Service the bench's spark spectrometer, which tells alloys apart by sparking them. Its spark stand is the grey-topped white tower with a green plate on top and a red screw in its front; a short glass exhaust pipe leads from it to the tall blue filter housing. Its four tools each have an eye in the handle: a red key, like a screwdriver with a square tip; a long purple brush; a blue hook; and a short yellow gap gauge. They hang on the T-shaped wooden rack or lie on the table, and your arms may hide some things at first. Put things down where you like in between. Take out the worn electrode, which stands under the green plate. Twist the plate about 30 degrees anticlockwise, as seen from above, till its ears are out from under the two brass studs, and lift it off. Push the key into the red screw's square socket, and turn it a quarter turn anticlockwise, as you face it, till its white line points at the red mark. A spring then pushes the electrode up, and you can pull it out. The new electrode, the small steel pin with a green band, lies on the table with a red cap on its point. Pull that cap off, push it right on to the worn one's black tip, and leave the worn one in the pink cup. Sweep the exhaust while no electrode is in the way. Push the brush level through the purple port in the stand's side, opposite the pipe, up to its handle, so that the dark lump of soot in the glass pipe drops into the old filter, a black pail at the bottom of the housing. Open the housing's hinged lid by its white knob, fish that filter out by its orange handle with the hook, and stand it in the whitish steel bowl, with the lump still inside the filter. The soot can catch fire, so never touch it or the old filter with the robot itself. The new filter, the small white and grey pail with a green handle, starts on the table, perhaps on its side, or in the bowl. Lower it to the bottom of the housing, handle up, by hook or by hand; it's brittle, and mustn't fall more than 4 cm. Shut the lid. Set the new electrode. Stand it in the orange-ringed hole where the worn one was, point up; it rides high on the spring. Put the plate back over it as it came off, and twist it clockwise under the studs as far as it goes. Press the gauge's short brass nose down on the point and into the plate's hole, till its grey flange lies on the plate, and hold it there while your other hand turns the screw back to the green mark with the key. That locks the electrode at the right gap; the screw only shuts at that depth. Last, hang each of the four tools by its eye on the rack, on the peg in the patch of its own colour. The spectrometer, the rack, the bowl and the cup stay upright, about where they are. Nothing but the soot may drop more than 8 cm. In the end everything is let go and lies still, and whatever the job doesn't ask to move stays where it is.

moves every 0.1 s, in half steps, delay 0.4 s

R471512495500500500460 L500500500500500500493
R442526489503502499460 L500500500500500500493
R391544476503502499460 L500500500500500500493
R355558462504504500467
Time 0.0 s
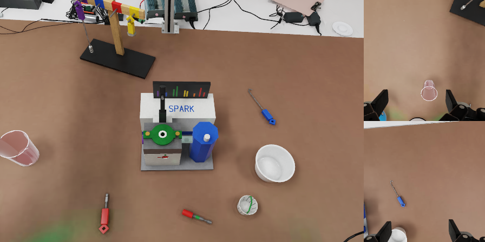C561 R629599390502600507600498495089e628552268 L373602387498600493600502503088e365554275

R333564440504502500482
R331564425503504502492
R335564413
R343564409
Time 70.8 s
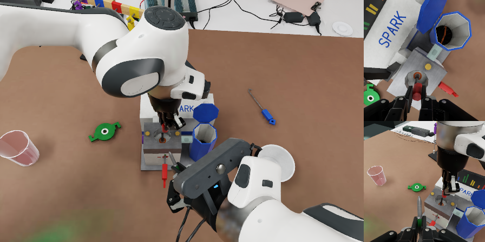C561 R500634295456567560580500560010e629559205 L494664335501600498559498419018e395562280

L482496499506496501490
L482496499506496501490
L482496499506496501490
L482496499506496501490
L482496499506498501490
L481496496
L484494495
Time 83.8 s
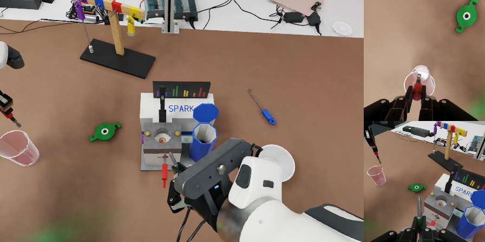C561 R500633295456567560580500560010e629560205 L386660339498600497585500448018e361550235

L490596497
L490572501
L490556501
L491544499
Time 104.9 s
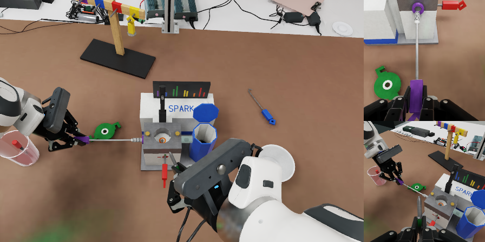C561 R500633294456567560580500560010e629560205 L432690333561579498499498400021e373551264

L494500494
L496502495
L496502495
L496504495
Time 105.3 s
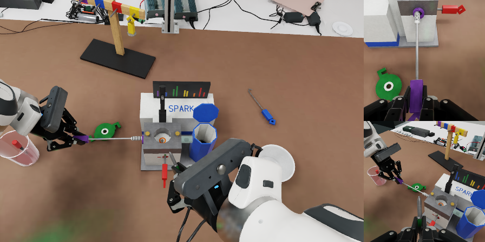C561 R500633294456567560580500560010e629560205 L432688333562578499500499400021e374551261

L496504495
L496504495
L496502495
L496502495
L496502495
L498502496
L497502498
L497502498
hold
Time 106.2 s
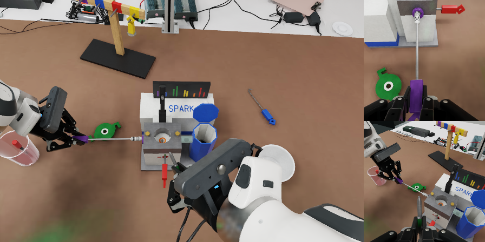C561 R500633294456567560580500560010e629560205 L432688333562578499500499400021e374551261

hold
L503500499502502504490
L508500502
L512500503504500505490
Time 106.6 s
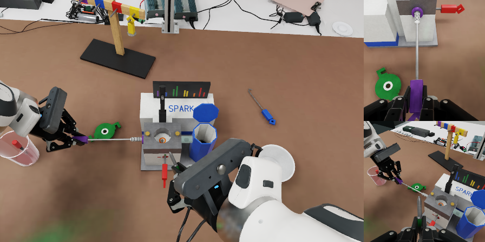C561 R500633294456567560580500560010e629560205 L432688332562578499499499400021e374551261

L516502505503500506490
L517502507503498506490
L520504509
L526504511
L527504509
L532506509
L537508508
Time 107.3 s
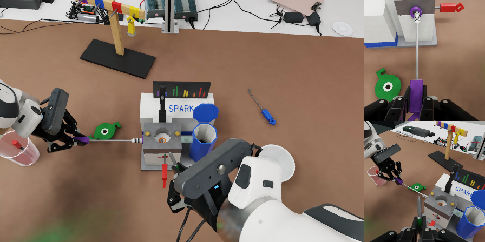C561 R500633294456567560580500560010e629560205 L433688332561580500498501400021e374551260

L540508507
L540510507495496501490
L542512508496496500490
L539514509496496500490
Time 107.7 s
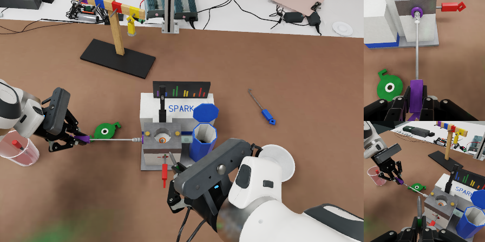C561 R500633294456567560580500560010e629560205 L434688333560580501498502400021e374551260

L542514508496496500490
L543514509494496499490
L542514511494496499490
L543514509494496499490
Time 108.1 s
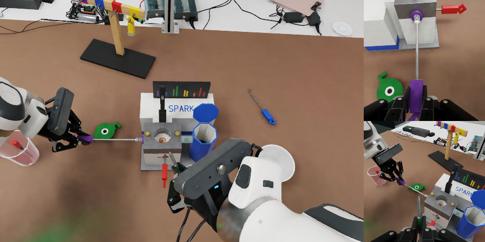C561 R500633294456567560580500560010e629560205 L436687333560580501499503400021e375551260

L545514510496496500490
L542514511496496500490
L543512509495496501490
L543512509493496500490
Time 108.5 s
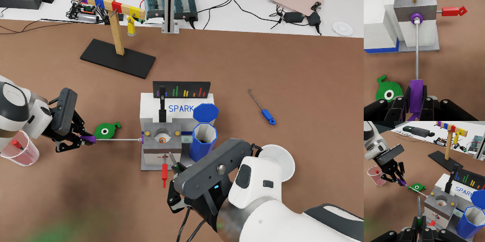C561 R500633294456567560580500560010e629560205 L439687333560580501499503400021e375551261

L541514510496496500490
L540514511
L542514511
L541514510496496500490
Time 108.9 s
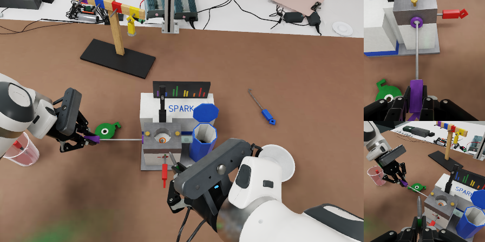C561 R500633294456567560580500560010e629560205 L442687333560580501499502400021e375551262

L542514511494496499490
L543514509493496500490
L542514511493496500490
L542514511495496501490
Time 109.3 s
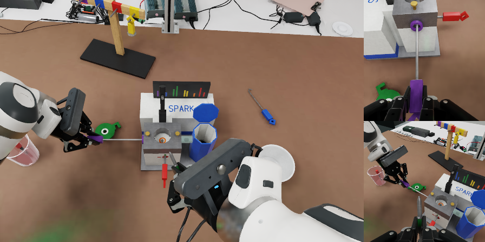C561 R500633294456567560580500560010e629560205 L444687333560580501498503400021e375551263

L542514511
L540514511
L540516511
L540516511
